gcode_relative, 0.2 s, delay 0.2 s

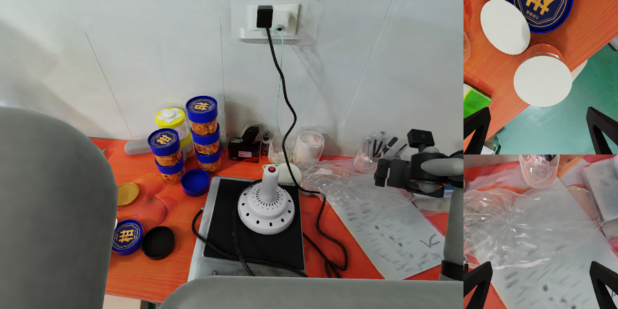R 450 -353 161, 56 -16 -81, -26 -97 1, 89. L 284 456 161, 0 0 -100, -77 -64 0, 89. Base. Camera 67 57 644, 70 3 -72, 3 -100 -2

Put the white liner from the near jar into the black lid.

T2 G91 G1 X0.0 Y0.0 Z0.0 A0.0 B0.0 C0.0 S89.2
M100 (base) 3.4 0.0 0.0
